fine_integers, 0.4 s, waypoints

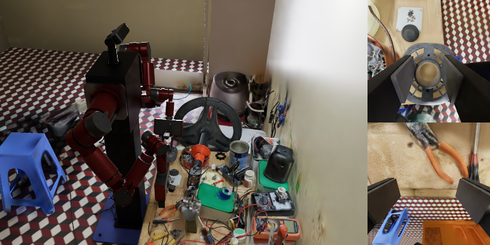R 293 -431 91, -1 0 -100, 2 -100 0, 78. L 258 -67 89, -2 -50 -86, -100 4 0, 35. Camera 498 -1499 1236, -9 82 -56, 99 11 0
29258,-43085,9090,-31394,-275,86,7751,25788,-6720,8854,18845,-19540,5080,3463

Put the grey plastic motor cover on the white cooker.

29258,-43085,9090,-31394,-275,86,7751,27973,-2614,21243,19644,-18255,4437,0
